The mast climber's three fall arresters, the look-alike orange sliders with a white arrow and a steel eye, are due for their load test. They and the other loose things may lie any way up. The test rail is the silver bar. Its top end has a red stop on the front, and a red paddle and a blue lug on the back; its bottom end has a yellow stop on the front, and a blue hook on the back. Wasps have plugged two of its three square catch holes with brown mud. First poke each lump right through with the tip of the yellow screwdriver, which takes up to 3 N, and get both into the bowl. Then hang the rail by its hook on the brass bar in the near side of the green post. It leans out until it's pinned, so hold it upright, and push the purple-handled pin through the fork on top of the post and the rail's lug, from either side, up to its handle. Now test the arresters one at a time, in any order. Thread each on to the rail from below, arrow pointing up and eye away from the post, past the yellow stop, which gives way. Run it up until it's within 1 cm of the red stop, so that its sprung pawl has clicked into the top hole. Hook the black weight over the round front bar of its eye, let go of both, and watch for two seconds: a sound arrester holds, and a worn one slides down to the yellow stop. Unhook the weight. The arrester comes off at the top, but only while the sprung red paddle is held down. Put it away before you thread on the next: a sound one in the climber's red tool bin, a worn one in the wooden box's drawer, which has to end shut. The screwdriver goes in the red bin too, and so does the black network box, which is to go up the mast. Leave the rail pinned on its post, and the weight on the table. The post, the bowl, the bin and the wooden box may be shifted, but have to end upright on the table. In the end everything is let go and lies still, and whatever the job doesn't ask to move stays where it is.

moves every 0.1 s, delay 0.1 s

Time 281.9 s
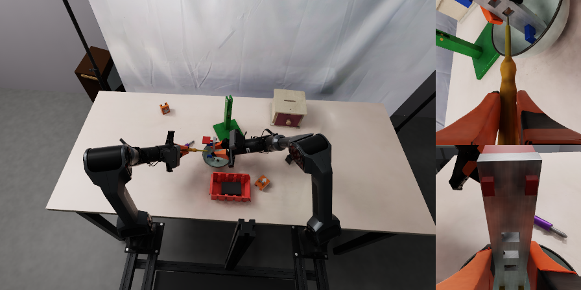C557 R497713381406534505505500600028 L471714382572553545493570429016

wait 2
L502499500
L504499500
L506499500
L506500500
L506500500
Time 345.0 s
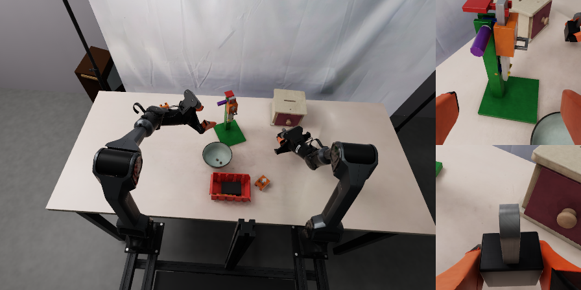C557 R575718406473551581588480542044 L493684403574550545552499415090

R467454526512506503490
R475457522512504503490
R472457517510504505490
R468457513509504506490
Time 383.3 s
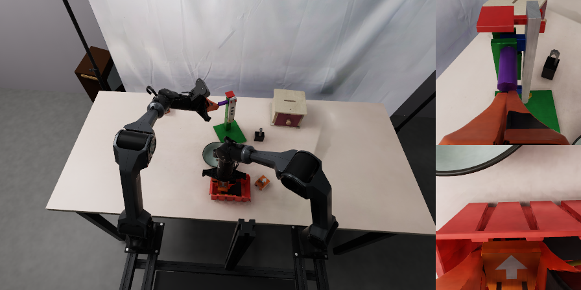C557 R509726348497599489600502493039 L502688418580551532537499407000

R502501496 L477493484
R502500497499500499520 L481491480501500499540
R502500498499500499520 L487490478501500499540
R501500499499500500516 L492490479501501498540
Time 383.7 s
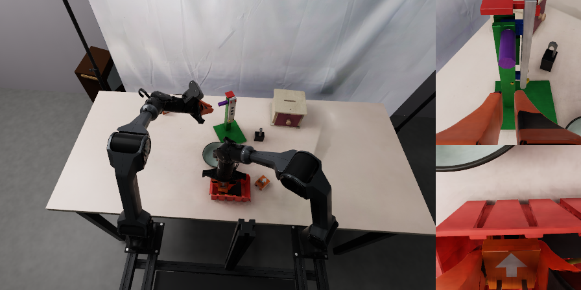C557 R509726347498599489600501494048 L496688414579551533539499408022

L494491482501501498540
L494492485501501499540
L495492487501501499528
L496493488500501499512
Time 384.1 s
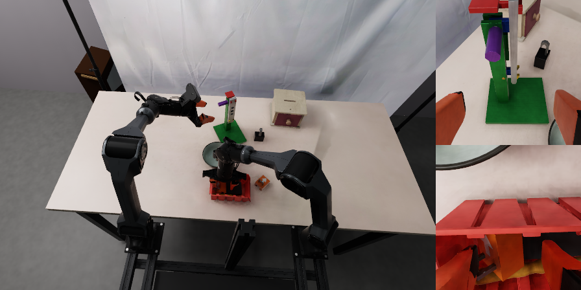C557 R509726347498599488600501494057 L494686410580551533539499408083

L496493487
L496494487
L496494488
L496495491
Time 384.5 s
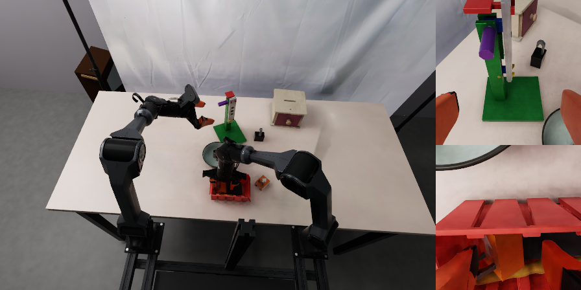C557 R509726347498599488600501494057 L493685407580551533539499408090

L497495493
L498496494
L498496494
L498496495
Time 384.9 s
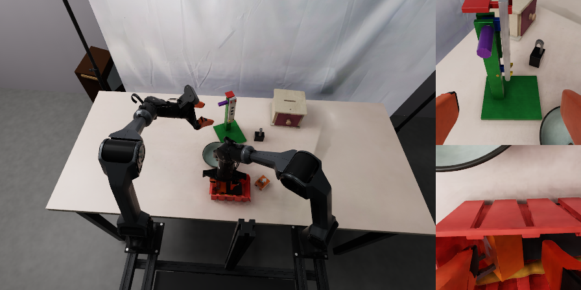C557 R509726347498599488600501493057 L493685407580551533539499408090

L498495495
L499496496
L499498498
hold
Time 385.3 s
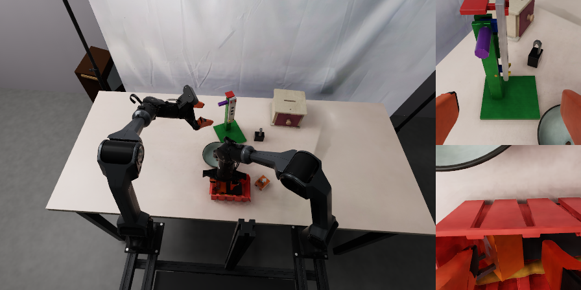C557 R509726347498599488600501494057 L492684406580550532538499407090

hold
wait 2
R500484500503500504500
R500468501506500508500
R506460503506502509500
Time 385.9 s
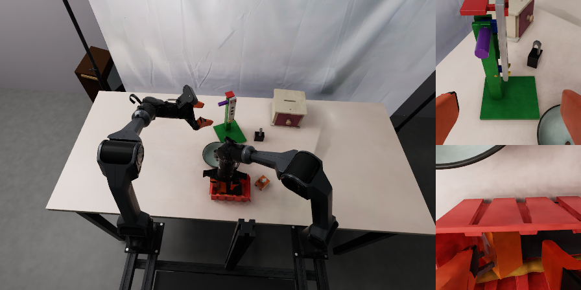C557 R510724346497599489600502494057 L492684405580550532538499407090

R512460506504505509500
R526473506500509505507
R536484506497511502507
R535491504495510500500
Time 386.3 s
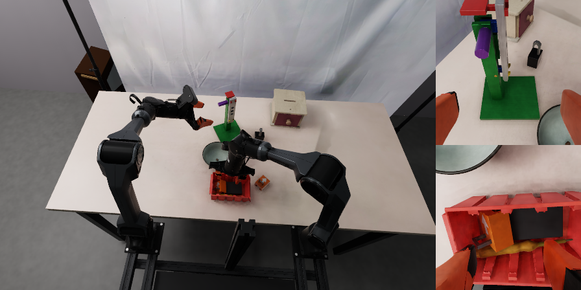C557 R515713349488599494599511487062 L492684405580550532538499407090

R536493501494511499500
R539493498493512499500
R536494497493512499500
R538495497492513500500
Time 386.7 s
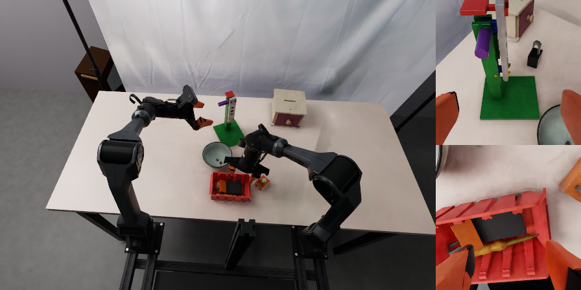C557 R528711349488599488596509472063 L492684405580550532538499407090

R539497496491515500500
R529497496493511501500
R524502502493512501500
R523506509492514502500
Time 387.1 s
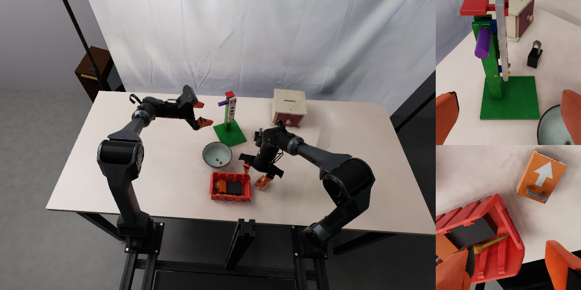C557 R539711349485597482590506457063 L492684405580550532538499407090

R525511514491516502500
R523513515490515502500
R517512511492512502500
R513510509493510502500
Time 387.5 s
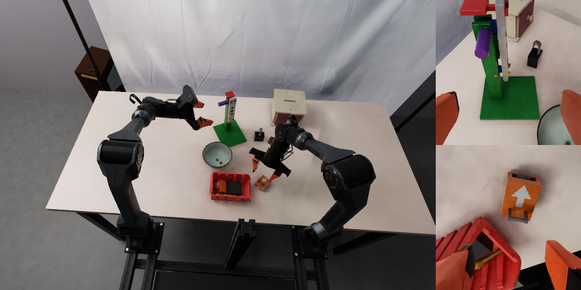C557 R547714353479595477581504441063 L492684405580550532538499407090

R511508508494508502500
R510507507495507502500
R508505506496506502500
R506503506497505502500
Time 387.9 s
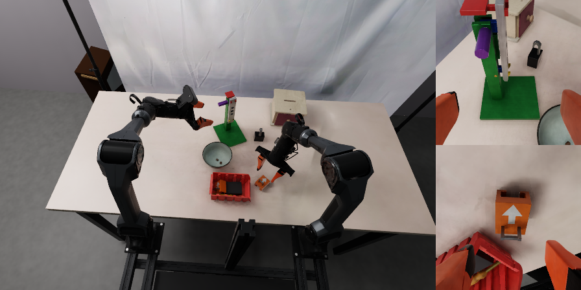C557 R552717356474593474574502433063 L492684405580550532538499407090

R504502504497503501500
R504502504497503501500
R504502504497503501500
R505502504497504501500
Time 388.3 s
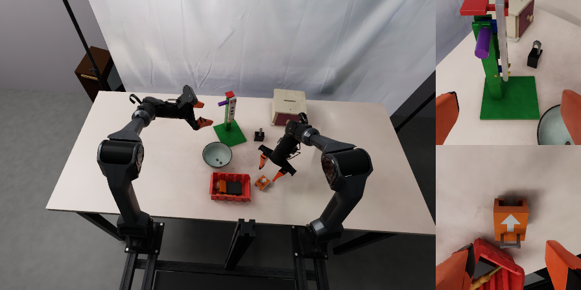C557 R554718357471592473571501429063 L492684405580550532538499407090

R504502503498503501500
R502501502
hold
hold
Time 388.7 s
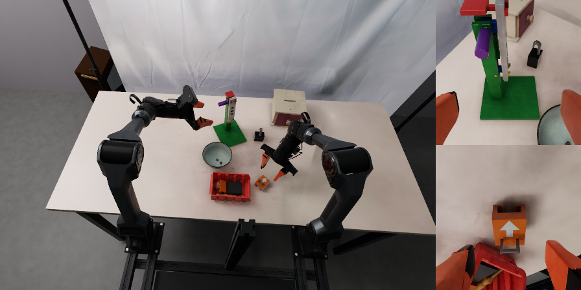C557 R555719358470591473568501427063 L492684405580550532538499407090

hold
hold
hold
hold
hold
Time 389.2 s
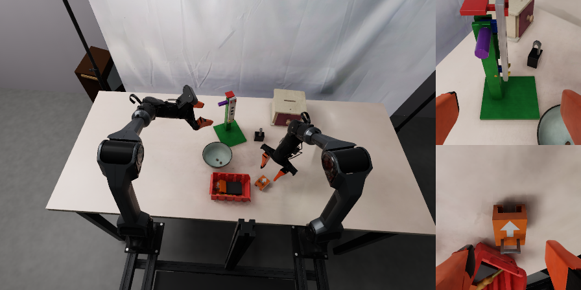C557 R555719358470591472568501427063 L492684405580550532538499407090

hold
R495512496
R492523492
R492523493
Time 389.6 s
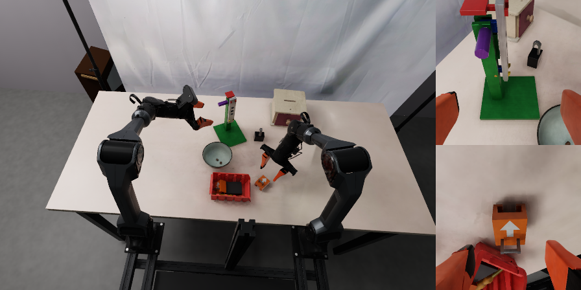C557 R555720358469591472568500427063 L492684405580550532538499407090

R492523493
R492521494
R493520495
R496514497
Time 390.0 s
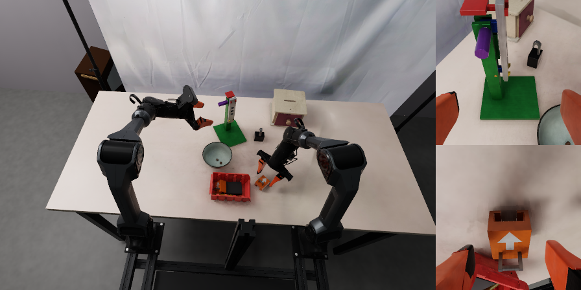C557 R552727355469591471568500427063 L492684405580550532538499407090

R496512497
R497511497
R497512497
R497511497
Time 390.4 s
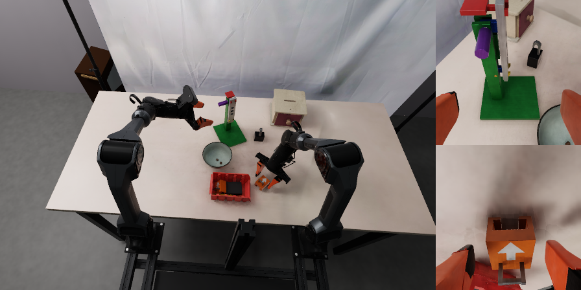C557 R551730355469591472568500427063 L492684405580550532538499407090

R497510497
R497511496
R498509497
R498507498
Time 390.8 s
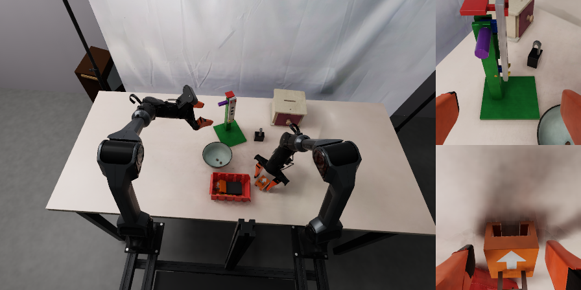C557 R550733354469591472568500427063 L492684405580550532538499407090

R498506498
R499505498
R500504498
R500504499
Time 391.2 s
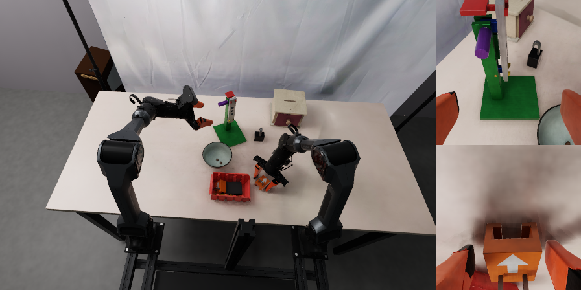C557 R550734353469591472568500427063 L492684405580550532538499407090

R500504499
R500503499501500499460
R500502499500500499460
R500501499500500500460
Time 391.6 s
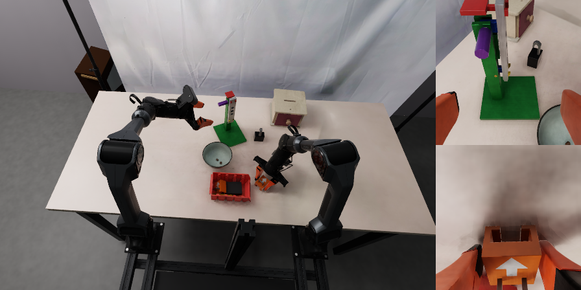C557 R550734353469591472568500427044 L492684405580550532538499407090

R500501499500500500462
R500501499500500500462
R500501500500500500462
hold
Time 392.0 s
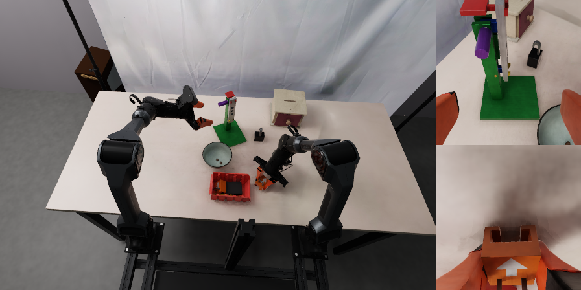C557 R550734353469591472568501427039 L492684405580550532538499407090

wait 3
R500486499
R500471499
R501467501503499500490
R502467503505497499490
R505479507512494498490
R507488510516492497490
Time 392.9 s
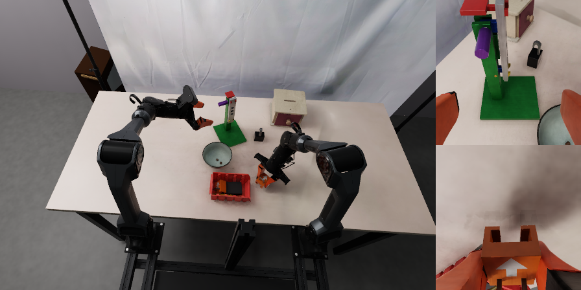C557 R550727353470592475569503428039 L492684405580550532538499407090

R508494513520490497490
R508497516523489496490
R508496518524488497490
R507494519524488497490
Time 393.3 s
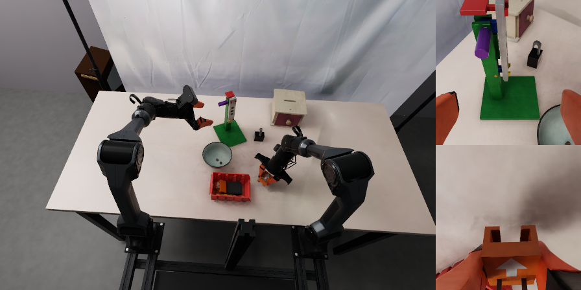C557 R552726355475596490576513436039 L492684405580550532538499407090

R506491519524487497490
R505489520524487497490
R504487520525487497490
R503486519525487497490
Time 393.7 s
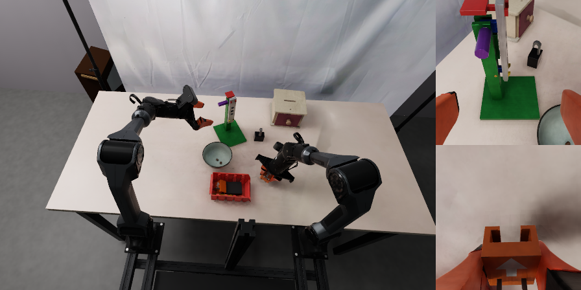C557 R554726359479597510584523451039 L492684405580550532538499407090

R501484519525487497490
R500482519524486497490
R495482525523486497490
R491483530523487497490
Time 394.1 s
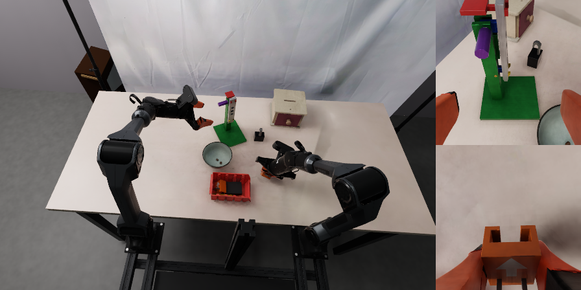C557 R555724363480594529591529470039 L492684405580550532538499407090

R486485539522488498490
R482487544522488498490
R484490539517490498490
R481489541518491499490
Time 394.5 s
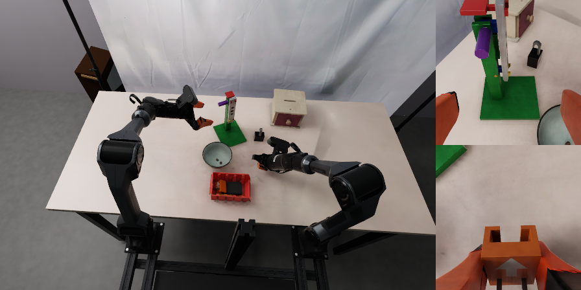C557 R551722373479587545595529488039 L492684405580550532538499407090

R479488544519490498490
R480488540517491498490
R478487541519491498490
R476487543521490497490
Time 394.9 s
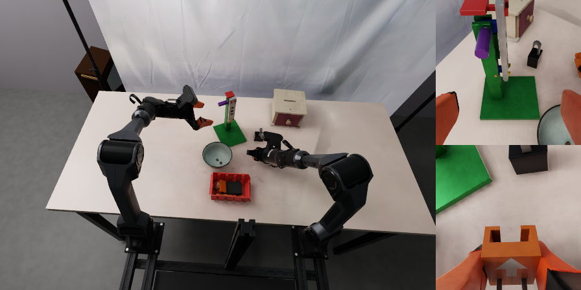C557 R547723384476580555596527502039 L492684405580550532538499407090

R480487536518493498490
R479486537519492498490
R475485540521492498490
R480486533517494499490
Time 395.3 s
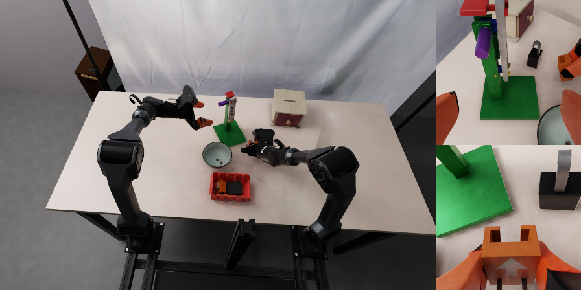C557 R541723394474571565597521515039 L492684405580550532538499407090

R478485533519493498490
R475485535521492497490
R471485538525490496490
R470484538526490496490
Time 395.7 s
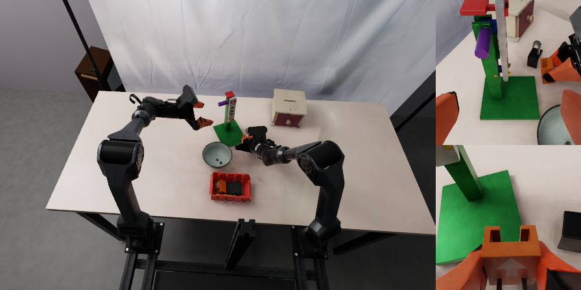C557 R535724403472560574596513526039 L492684405580550532538499407090

R470486533523492497490
R472487528519493498490
R479486521514496500490
R482487518509498501490
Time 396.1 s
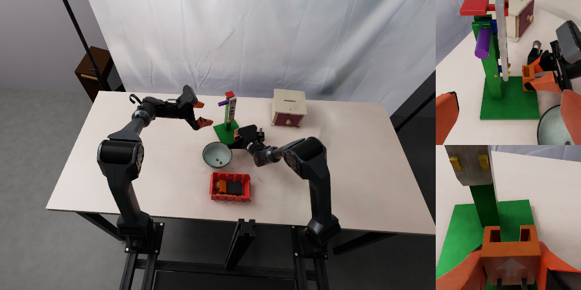C557 R527725412468547582593502536039 L492684405580550532538499407090

R483487517506499502490
R484487516505499502490
R485488514504500502490
R487489511503500501490
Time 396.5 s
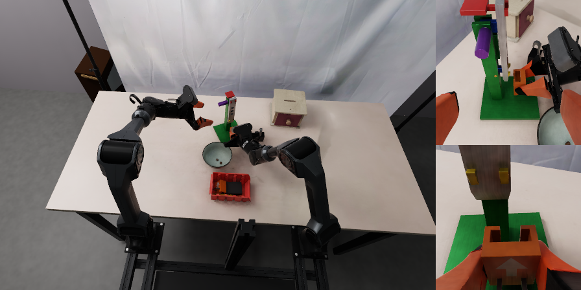C557 R522725415466543584593500538039 L492684405580550532538499407090

R488489510
R488488510
R491488509
R492488508
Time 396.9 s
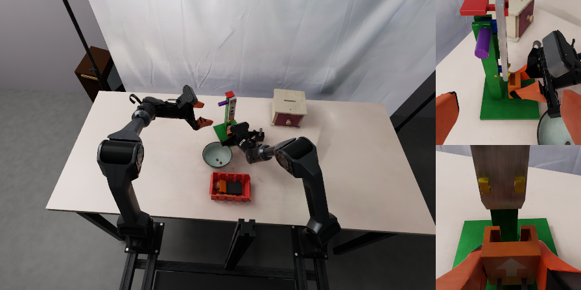C557 R519725417467543584593499538039 L492684405580550532538499407090

R491489508
R492489508
R494488507
R495488506
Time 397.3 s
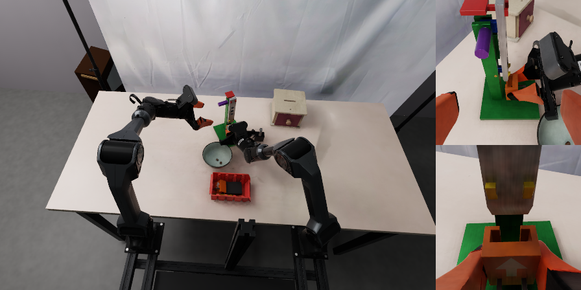C557 R518725418467543584593499538039 L492684405580550532538499407090

R496488506502499502490
R496488506502500502490
R496488506502500502490
R497489505
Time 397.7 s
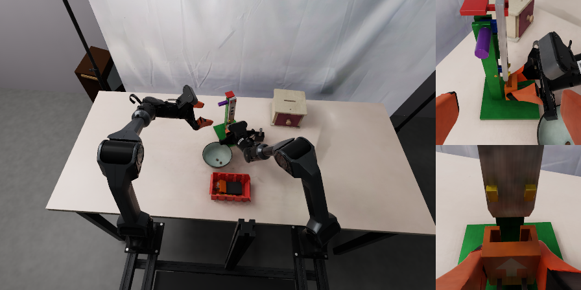C557 R518724418466543584593499538039 L492684405580550532538499407090

R498492503
R500494502
R500495501
R500496501
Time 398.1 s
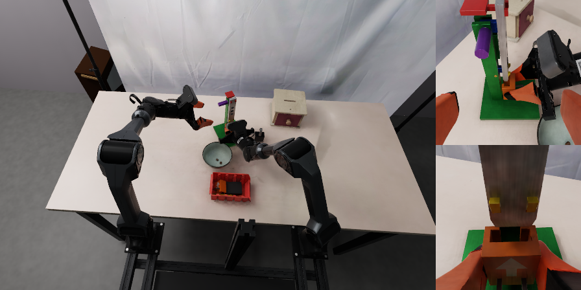C557 R517723419466542584593499538039 L492684405580550532538499407090

R500497501
R500498501
hold
hold
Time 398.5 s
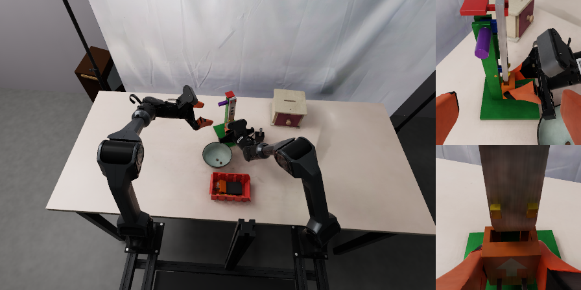C557 R517722419466542584593500538039 L492684405580550532538499407090

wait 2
R501499500
R501498500
R501497500
R501498500
hold
R500500499
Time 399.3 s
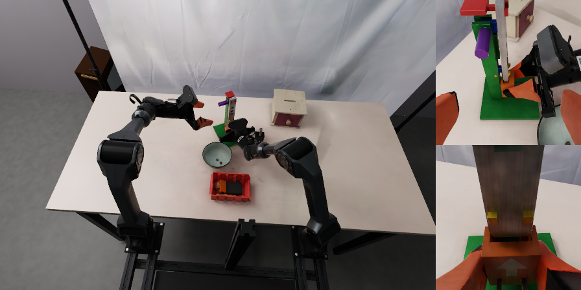C557 R517721420466541585593500537039 L492684405580550532538499407090

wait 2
R500499499
R500496499
R500495499
R501494499
R501495499
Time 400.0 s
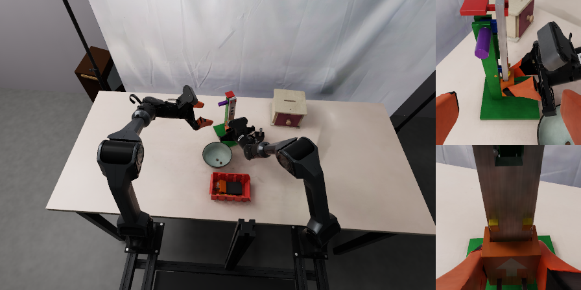C557 R517719420466541584593500538039 L492684405580550532538499407090

R501496499
R502498499
R502499499
hold
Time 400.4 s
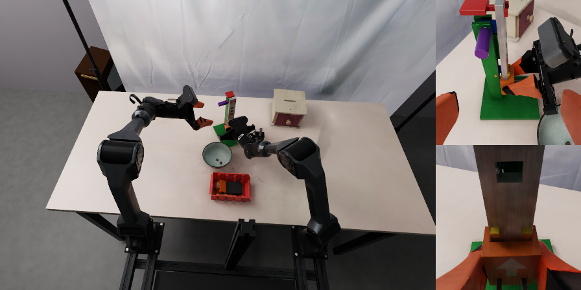C557 R517717419465541584592500538039 L492684405580550532538499407090

hold
R502502499
R502501500
R502502499
R501502499
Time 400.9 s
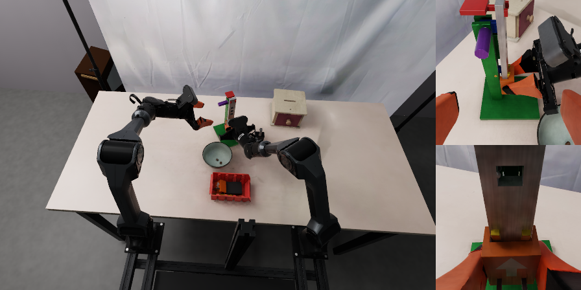C557 R517717419465541584592500538039 L492684405580550532538499407090

hold
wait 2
R500497499
R500494499
R500491499
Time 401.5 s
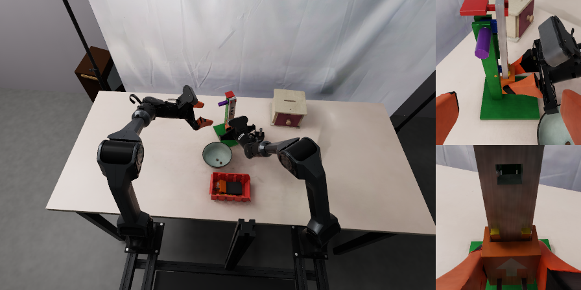C557 R517717419466541584593499538039 L492684405580550532538499407090

R499488500501500500490
R499486500
R499485500502500501490
R499481501
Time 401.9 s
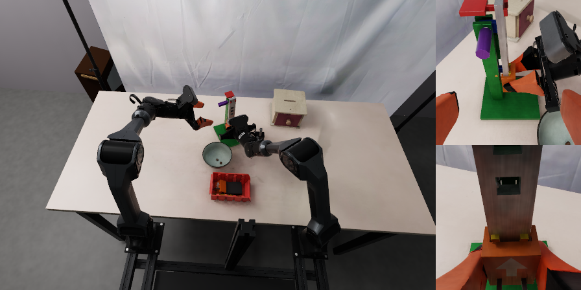C557 R518715419466542584593499538039 L492684405580550532538499407090

R498478501502500502490
R498477501
R498474502503500502490
R498470503504500502490
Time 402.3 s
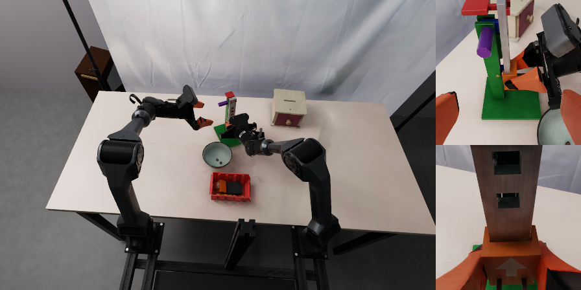C557 R518713418466544583593500538039 L492684405580550532538499407090

R498469504504500502490
R498472503504500501490
R498474504503500501490
R497473504503500502490
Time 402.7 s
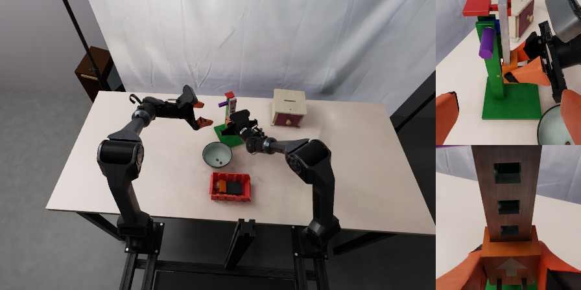C557 R518707418466543584593499538039 L492684405580550532538499407090

R497472504503500502490
R497471504503500502490
R498471504503500502490
R498471504503500502490
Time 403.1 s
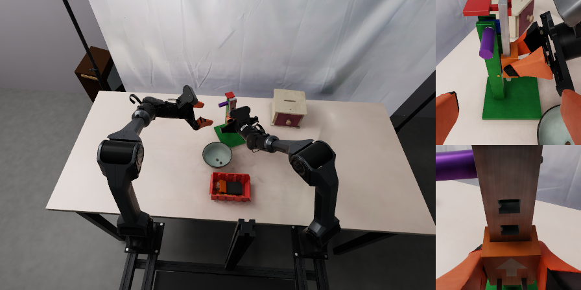C557 R518702418466543584593499538039 L492684405580550532538499407090

R498472504503500502490
R499475504503500501490
R499477504
R499474505503500501490
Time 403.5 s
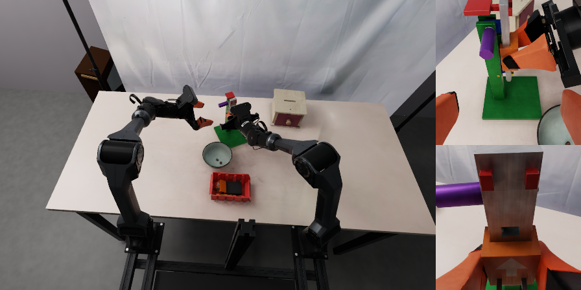C557 R518697418466543584592500538039 L492684405580550532538499407090

R499473504503501502490
R498472504503501502490
R498477504
R498483503
